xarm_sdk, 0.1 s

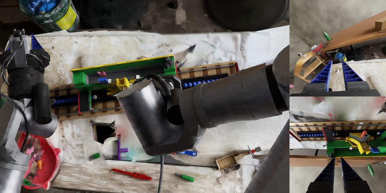R 386 -110 157, 50 5 -86, -12 99 -1, 21. L 507 270 200, 93 31 -21, 20 -88 -43, 34. Camera 142 -205 855, 26 17 -95, 3 -99 -17
right.set_servo_cartesian([386.2, -110.0, 156.6, -179.6, 30.3, -173.1])
right.set_gripper_position(176)
left.set_servo_cartesian([507.1, 270.2, 200.3, -115.8, -61.8, -48.7])
left.set_gripper_position(279)

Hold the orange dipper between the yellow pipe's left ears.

right.set_servo_cartesian([385.8, -109.9, 156.4, -179.6, 30.2, -173.0])
right.set_gripper_position(169)
left.set_servo_cartesian([470.4, 305.8, 174.1, -135.5, -66.9, -17.3])
left.set_gripper_position(276)
